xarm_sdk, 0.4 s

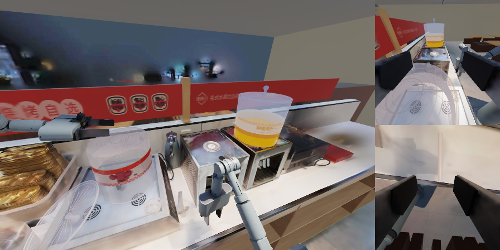R 437 -125 104, 0 -1 -100, 46 -89 1, 62. L 541 327 536, 31 -93 -17, -95 -32 -1, 88. Base. Head 0 25. Camera 63 1 768, 91 -1 -42, 0 -100 1
right.set_servo_cartesian([436.5, -125.0, 103.8, 179.7, 0.2, 27.1])
right.set_gripper_position(596)
left.set_servo_cartesian([541.0, 327.2, 535.8, -177.6, -80.2, -73.9])
left.set_gripper_position(848)
base.move(0.0, 0.0, 0.0)
head.move(0.0, 24.7)

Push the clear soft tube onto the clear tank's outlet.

right.set_servo_cartesian([436.6, -124.8, 104.1, 179.8, 0.2, 27.2])
right.set_gripper_position(578)
left.set_servo_cartesian([541.0, 327.2, 535.7, -177.9, -80.1, -73.6])
left.set_gripper_position(847)
base.move(18.0, 8.6, -0.6)
